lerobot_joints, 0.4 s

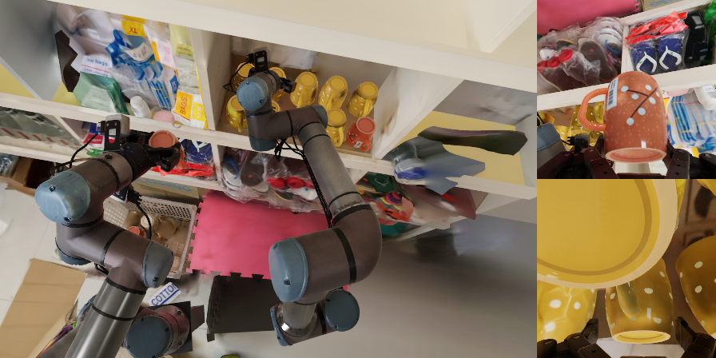R joints 97 -71 87 -150 -116 26, 746 -169 83, 68 -36 -64, 47 88 0, 87. L joints 61 -118 111 -132 -92 2, 461 165 222, 65 -40 -64, 52 85 1, 64. Camera 86 4 920, 34 -11 -94, -13 -99 7
{"right_j1.pos": 97.2, "right_j2.pos": -70.6, "right_j3.pos": 87.0, "right_j4.pos": -150.2, "right_j5.pos": -116.0, "right_j6.pos": 25.5, "right_grip.pos": 100, "left_j1.pos": 60.8, "left_j2.pos": -117.8, "left_j3.pos": 110.9, "left_j4.pos": -132.4, "left_j5.pos": -91.7, "left_j6.pos": 2.4, "left_grip.pos": 73}

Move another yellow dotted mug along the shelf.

{"right_j1.pos": 98.3, "right_j2.pos": -73.6, "right_j3.pos": 85.0, "right_j4.pos": -144.8, "right_j5.pos": -116.8, "right_j6.pos": 26.4, "right_grip.pos": 100, "left_j1.pos": 60.8, "left_j2.pos": -117.8, "left_j3.pos": 110.9, "left_j4.pos": -132.4, "left_j5.pos": -91.7, "left_j6.pos": 2.4, "left_grip.pos": 27}
